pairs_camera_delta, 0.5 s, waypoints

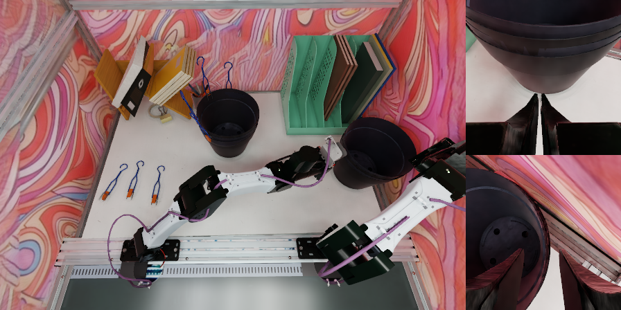R 564 22 657, 61 -24 76, 61 76 -25, 35. L 349 31 783, 92 -23 31, 36 81 -46, 3. Camera 849, -1 -50 -86

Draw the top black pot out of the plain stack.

R: position x=+7 y=-4 z=+6 rotation rx=+2.9 ry=+1.4 rz=-2.0 | L: position x=+3 y=+8 z=-1 rotation rx=-0.5 ry=-0.2 rz=+0.0 grip=-1
